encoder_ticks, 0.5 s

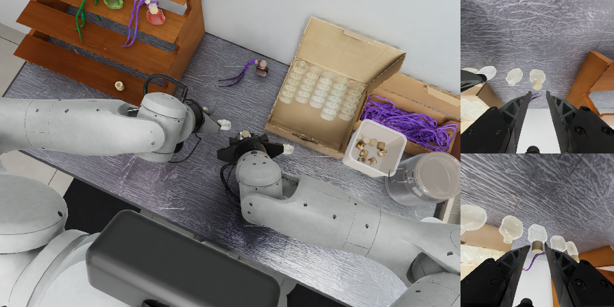R joints -36 -56 -13 -118 -90 -13 62, 340 41 50, 56 32 -77, -50 87 -1, 32. L joints 64 -29 -27 -132 75 -18 -73, 342 164 84, 50 0 -87, 0 100 0, 32. Camera 115 -17 823, 21 10 -97, 41 -91 0
1643,1413,1895,706,1026,1897,2757,32,2778,1716,1740,545,2901,1841,1219,32

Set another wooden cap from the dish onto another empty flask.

1655,1434,1905,633,1050,1886,2806,33,2778,1716,1740,545,2901,1841,1219,32
